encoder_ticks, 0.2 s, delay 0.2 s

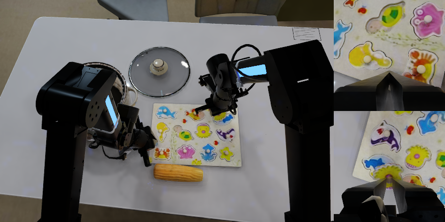R joints 18 132 79 -29 4 -4, 396 -127 63, 8 3 -100, -34 94 0, 11. L joints -17 135 45 25 24 -124, 315 83 20, 22 -46 -86, -96 -25 -11, 0. Camera -1 0 850, 46 5 -89, -1 -100 -6
2253,3550,2948,1722,2090,1997,11,1856,3581,2555,2338,2322,635,0

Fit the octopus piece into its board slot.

2374,3566,2888,1760,2141,2558,0,1857,3588,2550,2310,2291,637,0
